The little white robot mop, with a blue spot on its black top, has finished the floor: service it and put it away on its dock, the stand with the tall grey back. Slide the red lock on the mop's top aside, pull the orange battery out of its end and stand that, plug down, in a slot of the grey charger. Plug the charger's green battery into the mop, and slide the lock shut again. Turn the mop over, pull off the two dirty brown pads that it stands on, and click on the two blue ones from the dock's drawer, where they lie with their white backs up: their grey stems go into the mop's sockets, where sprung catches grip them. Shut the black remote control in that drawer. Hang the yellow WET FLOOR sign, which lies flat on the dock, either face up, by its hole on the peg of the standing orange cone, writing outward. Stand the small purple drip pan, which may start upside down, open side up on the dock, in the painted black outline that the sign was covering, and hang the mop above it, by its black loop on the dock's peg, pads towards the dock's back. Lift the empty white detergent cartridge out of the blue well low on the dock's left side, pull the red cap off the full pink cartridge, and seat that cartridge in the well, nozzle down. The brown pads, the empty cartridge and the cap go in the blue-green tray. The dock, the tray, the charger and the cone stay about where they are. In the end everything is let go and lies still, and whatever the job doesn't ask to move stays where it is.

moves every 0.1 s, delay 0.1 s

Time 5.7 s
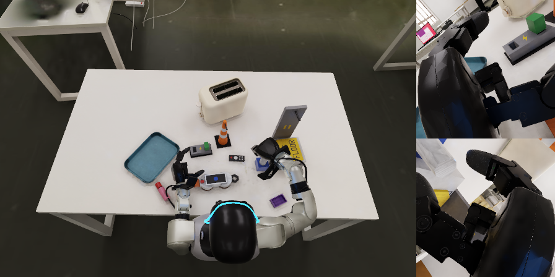C560 R558734362519597517423504564050e583715303 L484739364579507561552546428094e474745281

R501486505506499500500
R502486504505499501500
R502486504505499500500
R502486504505499501500
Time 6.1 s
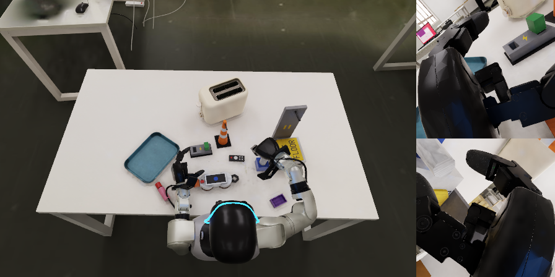C560 R558734363519597518423503563050e583715303 L484739364579507561552546428094e474745281

R502486504505500501500
R502486504505500501500
R502486505505500501500
R502485505505500500500
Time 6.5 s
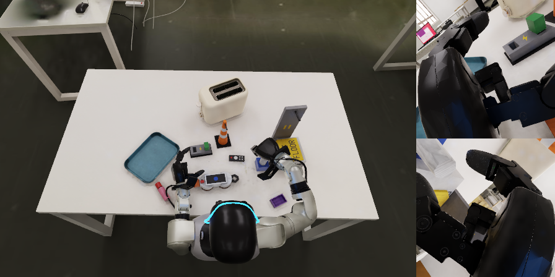C560 R558734362519597518423503563050e583715303 L484739364579507561552546428094e474745281

R502485505505500500500
R502485505505500500500
R502485505505500501500
R502485505505499501500
R502488504504499501500
R501489503504500500500
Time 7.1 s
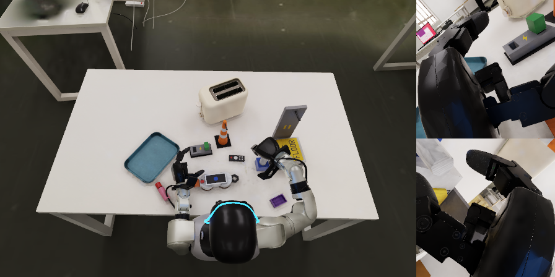C560 R558734363518597518423503563050e583715303 L484739364579507561552546428094e474745281

R501489503504500500500
R501489503504500500500
R503490503503500500500
R503490503503500500500
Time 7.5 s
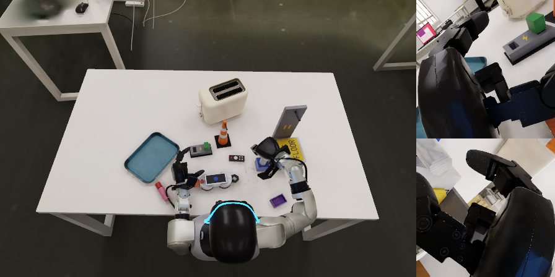C560 R558733363518596519422502563050e583715303 L484739364579507561552546428094e474745281

R502491503503500500500
R502490503504500500500
R502490503504500500500
R502490503504500500500
R502491503503500500500
R502490503503500500500
R502492502
R502493502
R502494502
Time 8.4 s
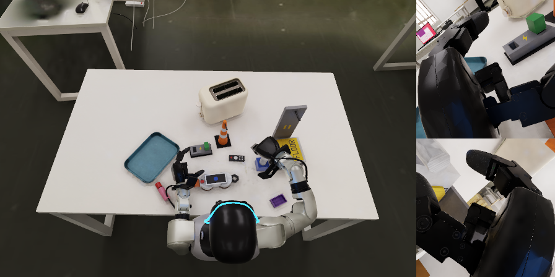C560 R558732363519596520423502563050e583715303 L484739364579507561552546428094e474745281

R502494502
R501493502
R501492502
R501492502
R501492502
R501493502
R502493502
R502493502
R502493502
R501493502
R501493502
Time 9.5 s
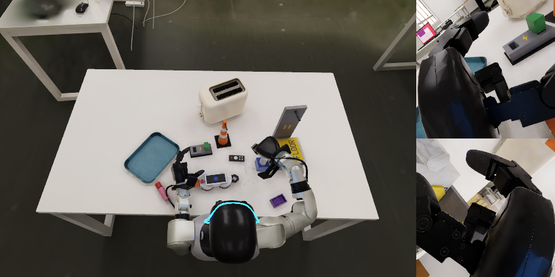C560 R558732363519596520422502563050e583715303 L484739364579507561552546428094e474745281

R501495501
R501496501
R501496501
R501496501
R501496501
R501496501
R500497500
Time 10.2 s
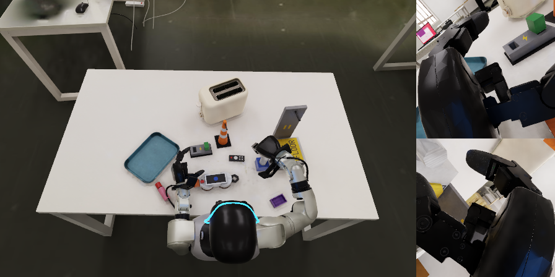C560 R558731364518596521422501563050e583714303 L484739364579507561552546428094e474745281

hold
hold
hold
hold
R501504501
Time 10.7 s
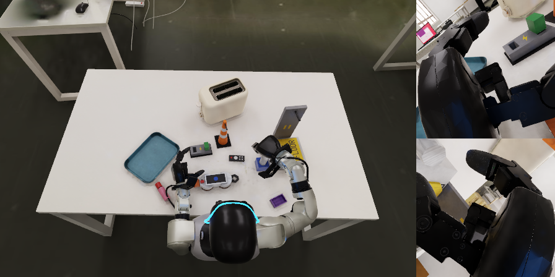C560 R558730364518596521422501563050e583714303 L484739364579507561552546428094e474745281

R502509501
R503515502
R502519501499499500500
R501518501
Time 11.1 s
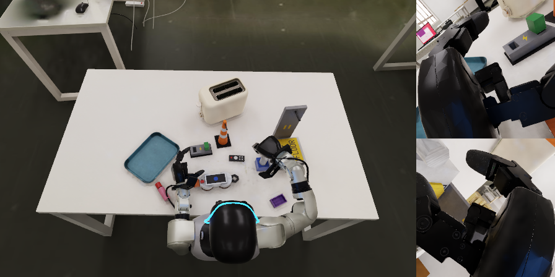C560 R559733364518596522423500563050e583715303 L484739364579507561552546428094e474745281

R500513500
R500512500
R499512500
R500513500
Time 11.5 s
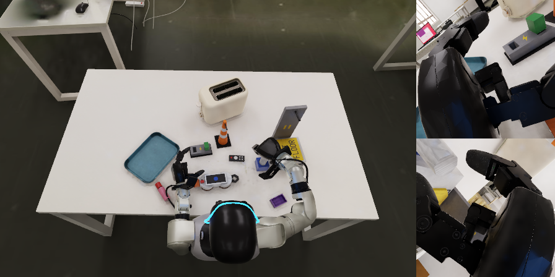C560 R559736365518596522422500563050e583716303 L484739364579507561552546428094e474745281

R500511499
R500511499
R499511500
R499509499499498500460
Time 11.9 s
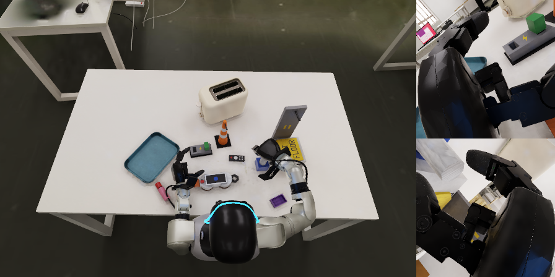C560 R560739365518596522422500563050e583717302 L484739364579507561552546428094e474745281

R499506499499498500460
R499504499499499500462
R499504499499499499477
R499504499499499499477
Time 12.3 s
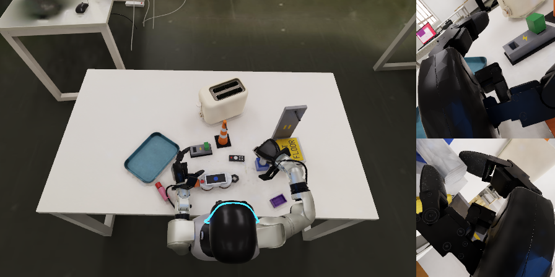C560 R560739365517596522422499562027e583717302 L484739364579507561552546428094e474745281

R499504499499500499477
R499504499
R499504499
R499504499
R499504499
R499504499
R499504499
R499504498
R499504498
R499502499 L494499501500501500500
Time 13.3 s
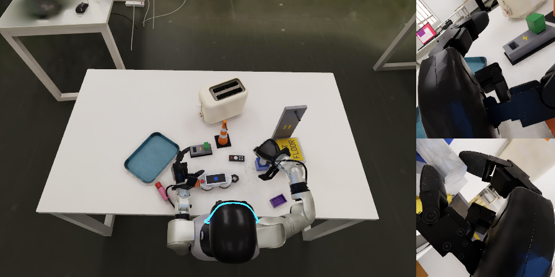C560 R560739365518596523422500562027e583717302 L485739364579507561552546428094e474745281

R499500499 L488497502499503500500
R499495499 L476494504498506500491
R499490499 L466491505497508499491
R499483499 L467489507495511499484
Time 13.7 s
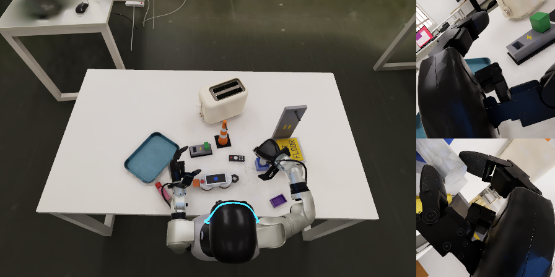C560 R560739365518596522422501563027e583717303 L480738364582508556547546425092e470745283

R499478499 L473488509494514498487
R498476500501499503490 L490489510493517497484
R497477501502498505490 L505491510492518497489
R494479503503498508490 L522494508492516497485
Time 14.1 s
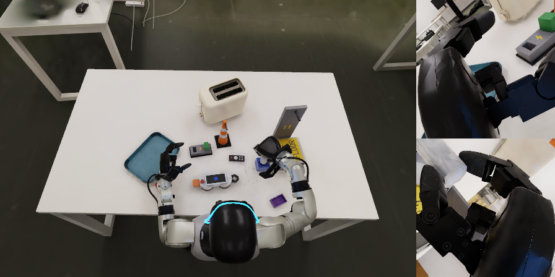C560 R559733365517596521422500562027e583715304 L475734368591510539532541415074e462742289

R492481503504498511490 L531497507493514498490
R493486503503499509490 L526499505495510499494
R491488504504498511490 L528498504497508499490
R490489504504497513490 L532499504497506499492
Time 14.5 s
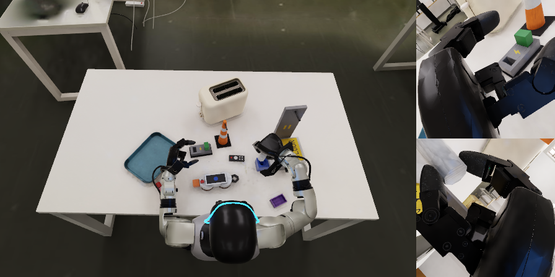C560 R557728365508597524421491561027e583714304 L485733370597510523518534408062e462741295

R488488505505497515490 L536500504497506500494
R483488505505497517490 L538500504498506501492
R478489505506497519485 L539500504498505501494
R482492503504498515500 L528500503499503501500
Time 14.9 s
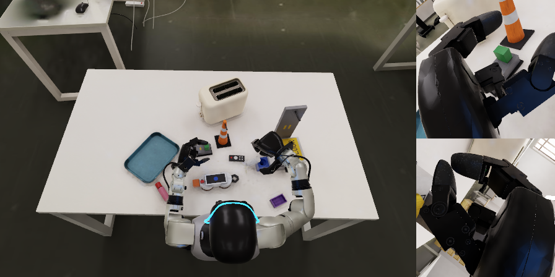C560 R552725367490595529422475557001e582716305 L498733370599509514510530405054e466741298

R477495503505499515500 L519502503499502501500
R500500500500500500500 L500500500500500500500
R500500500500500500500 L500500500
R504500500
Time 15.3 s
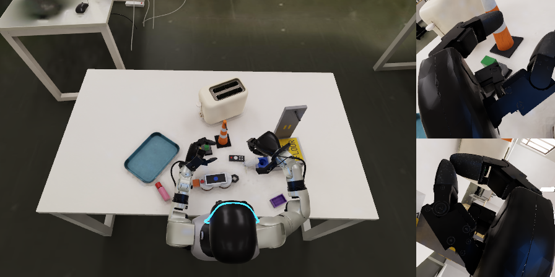C560 R548724367480593531425465556000e580719305 L505734370599510511508529404052e469741300

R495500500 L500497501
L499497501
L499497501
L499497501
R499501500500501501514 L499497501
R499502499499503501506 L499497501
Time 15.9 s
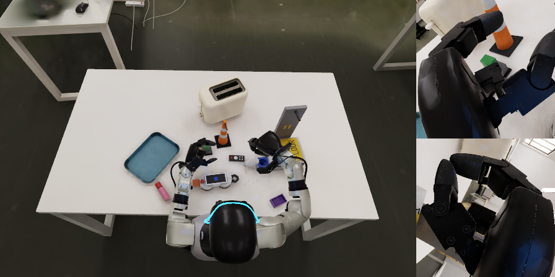C560 R549725368480593531425466557000e580719305 L505734370599509511508529404052e469742299

R500504499497508501506 L499497501
R500504499495512500506 L499497501
R502505500494517500509 L499497501
R502506500493520500509 L499498501
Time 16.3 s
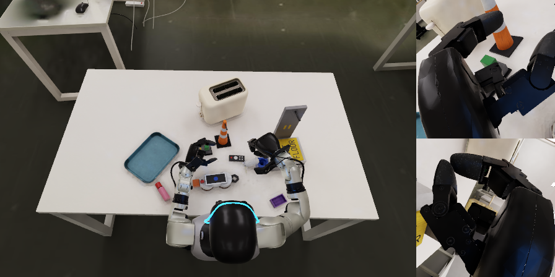C560 R548727367482594528431468565001e579721304 L505734370599509511508529405052e469742299

R503508499493521500514 L499498501
R504508499493522500512 L499498501
R503510498492522500516 L499498501
R503511498492522500513 L499498501
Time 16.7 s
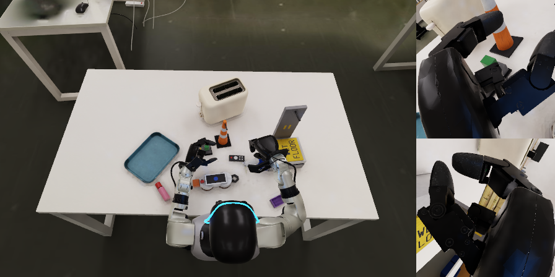C560 R548729367487597522450474583009e577724303 L505734370599509511508529405052e469742299

R503511498492522499517 L499499501
R503511498491521499514 L499499501
R503510499491522499517 L499499501
R503509499492521499514 L499499501
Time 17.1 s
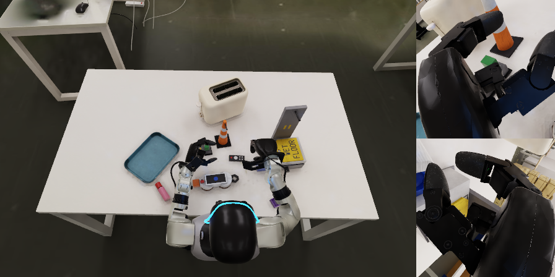C560 R549733366491599513473485595020e573727305 L505733370599509511508529405052e469742299

R502506499496514499511
R503506499496513498514
R502507499495514498513
R501507500495514499510
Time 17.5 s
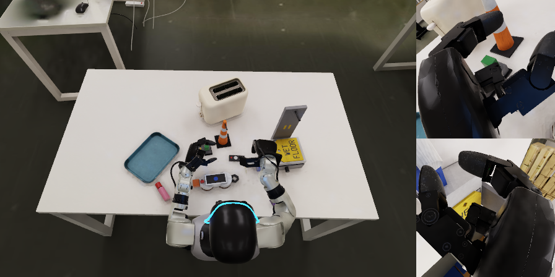C560 R549736365492599507491492599029e570728307 L504733370599509511508529405052e469742299

R502507500495513499512
R503507499495513498510
R502505500496511498510
R501504500498509498509
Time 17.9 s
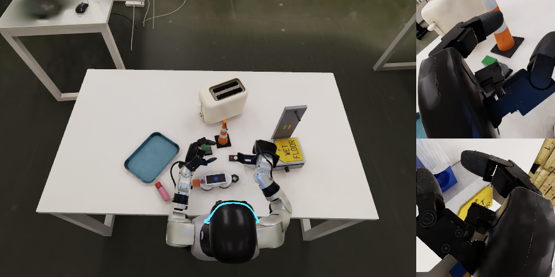C560 R550738365492600501507500600036e567728310 L504733370599509511508529405052e469742300

R500502500499505498508
R500500500500502498506
R500499501501500498506
R500498501501500498505
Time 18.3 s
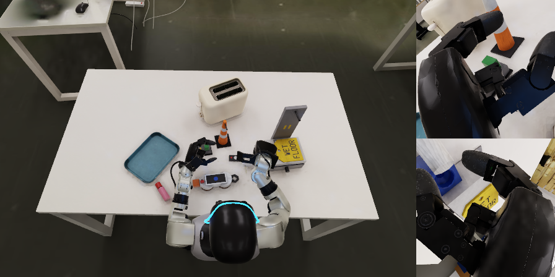C560 R550739365492600499513502599039e566728310 L504733370599509511508530405052e469742300

R500498501501500498505
R500499501501500498505
R500499501501500498505
R500499501501500497505
R500502501501499498505
R499505501501498498505
R499510502500498499505
R499512502
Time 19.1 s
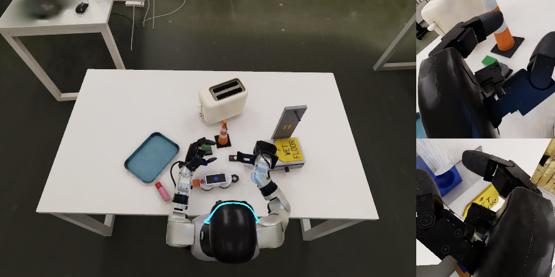C560 R550740365492600499513502599039e566729310 L504733370599509511508529405052e469742300

R500512501500498499500
R500508501
R500506501
R499506501
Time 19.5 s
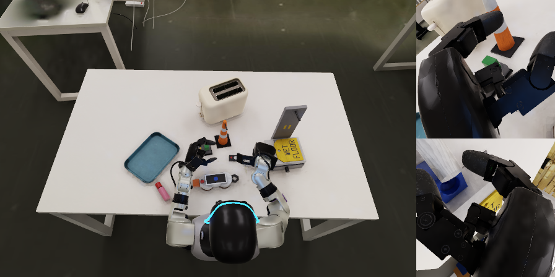C560 R550744365492600499512502599040e565730309 L504733370599509511508529405052e469742300

R499508500
R499507501
R499506501
R499503501500499498460
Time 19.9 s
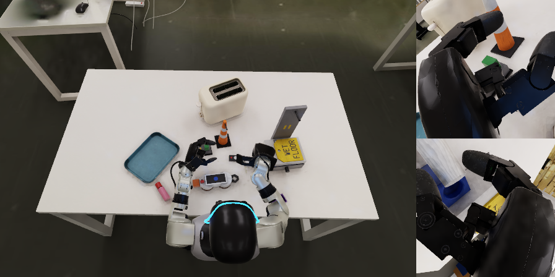C560 R550746365492600499512502599040e565731308 L504733370599509511508529405052e469742300

R499502500500499498460
R500501500500499498470
R499500500500499498475
R499500500500499498475
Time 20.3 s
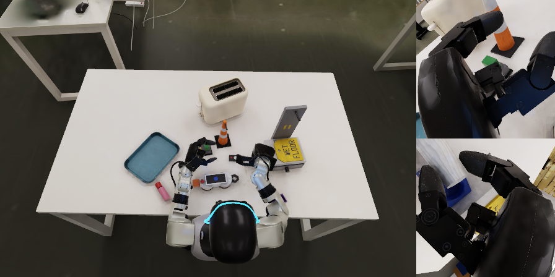C560 R550747365492600498512503599028e565731308 L504733370599509511508529405052e469742300

R499500500500499498475
hold
hold
hold
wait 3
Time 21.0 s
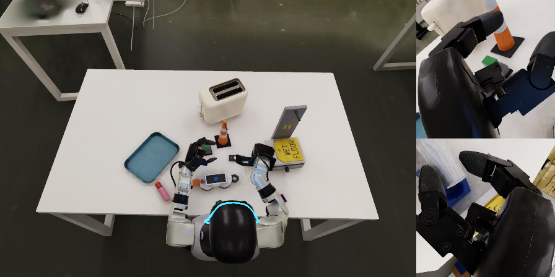C560 R550747365493600498511502599028e565731308 L504733370599509511508529405052e469742300

hold
R500498500 L494498502501500501500
R500495500 L487497503502499501500
R500488500 L482489507505497502500
R500481501502500500490 L481481509507495502500
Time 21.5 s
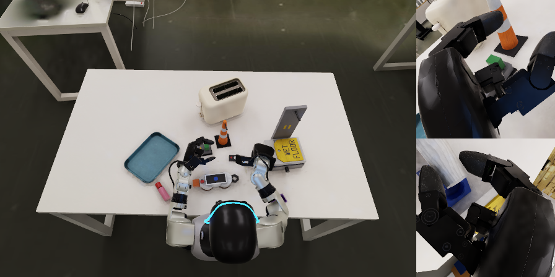C560 R550746365494600497511504599028e565731308 L502732371599511513509531405052e468741300

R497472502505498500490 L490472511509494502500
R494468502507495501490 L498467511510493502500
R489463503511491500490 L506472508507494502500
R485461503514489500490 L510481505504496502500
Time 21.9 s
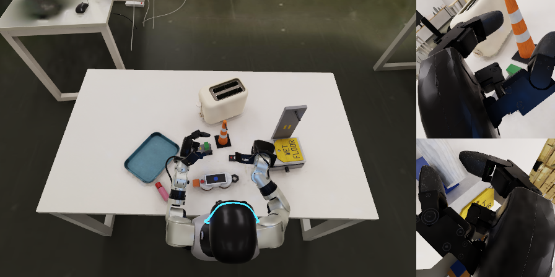C560 R548738366494600502506499600028e566728311 L499723375597511520514541410052e467739304

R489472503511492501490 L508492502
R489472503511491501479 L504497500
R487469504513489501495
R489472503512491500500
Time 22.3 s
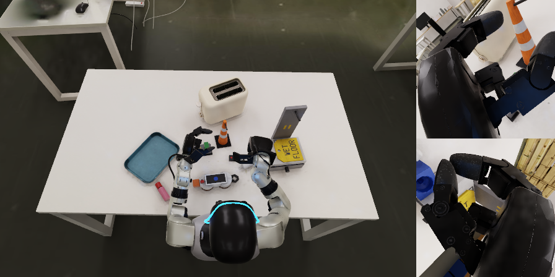C560 R543728367493599514495485599000e566727312 L501719376597511523516543411052e468739305

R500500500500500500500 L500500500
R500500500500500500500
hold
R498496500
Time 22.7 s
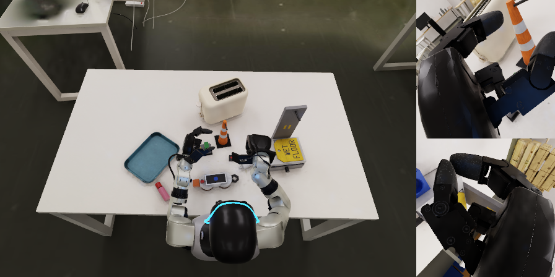C560 R542725367493598518490481598000e566726313 L501719376597511523516543411052e468739305

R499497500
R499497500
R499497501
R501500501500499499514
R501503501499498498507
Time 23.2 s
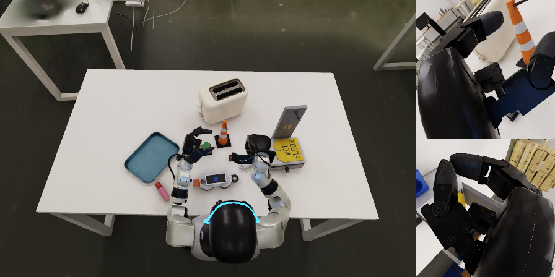C560 R541724367493598519489480597000e566726313 L501719376597511523516543411052e468739305

R504512500497496495514
R506520500495494492513
R508530500493493490526
R507532501493493490523
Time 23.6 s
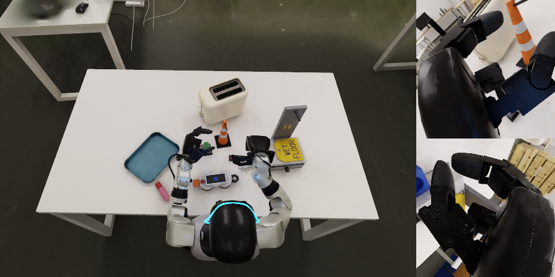C560 R543729367499599515483485597008e567726312 L501719376597511523516543411052e468739305

R506529501494494492519
R505524500495495494522
R504520500497496496519
R504517500497498497515
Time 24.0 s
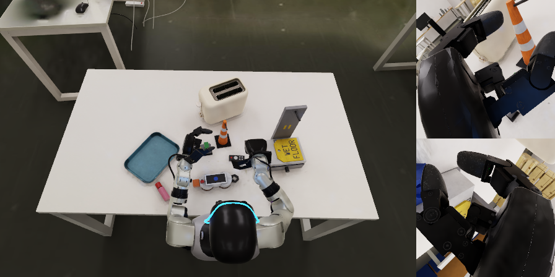C560 R544739367509599508475494597026e568728309 L501719376597511523516543411052e468739305

R503513501498498497511
R503510501499499498508
R502508500499499499506
R502507500499499500509
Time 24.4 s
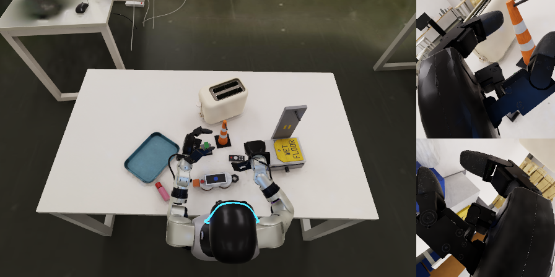C560 R545744367513599506472497596033e569728308 L501719376597511523516544411052e468739305

R502507500499499499509
R502508500499499499508
R502507500499500499507
R502505500499500500506
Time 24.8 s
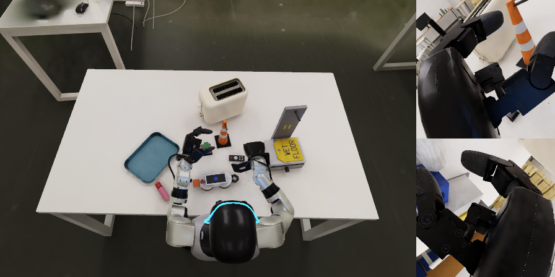C560 R545746367514599505470499596036e569729308 L501719376597511523516544411052e468739305

R501502500500500501505
R501500500500500501505
R501499500500500501505
R501499500500501501505
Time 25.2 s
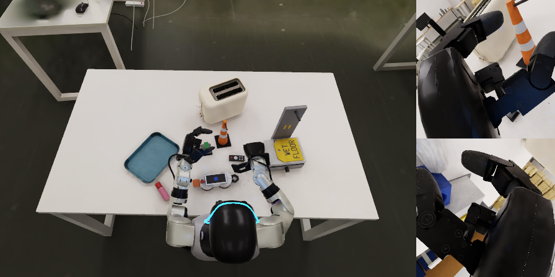C560 R545747367515599505470500595037e569729308 L501719376597511523516544411052e468739305

R501499500500501501505
R501503501500501501505
R501507501500501501505
R502512501501502501505
R501513500500502501505
R502511500501502501505
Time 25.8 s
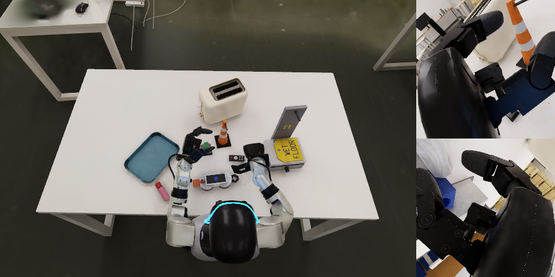C560 R545750367515599504471501596037e568730307 L501719376597512523516543411052e468739305

R502509501
R502508501
R501506501
R501506500
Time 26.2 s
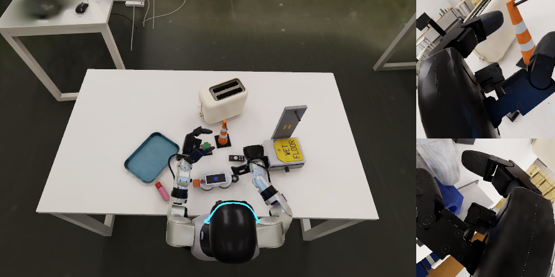C560 R546754367515599504472500596038e567731306 L501719376597512523516543411052e468739305

R500507500
R500505500
R500504500
R500503500
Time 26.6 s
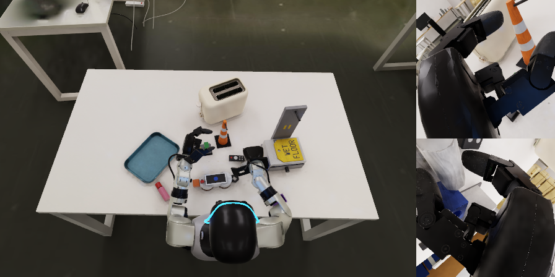C560 R546756367515599504472500596038e567732305 L501719376597512523516543411052e468739305

R500502500
hold
R500500500500501501460
R500500500500501501460
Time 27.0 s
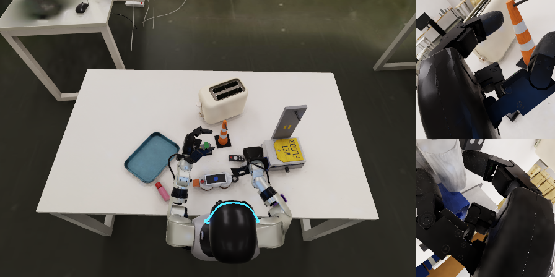C560 R546757367515599504472500596033e567732305 L501719376597512523516543411051e468739305

R501500500500501501473
R501500500500501500476
R501500500500501500476
R501500501500501500476
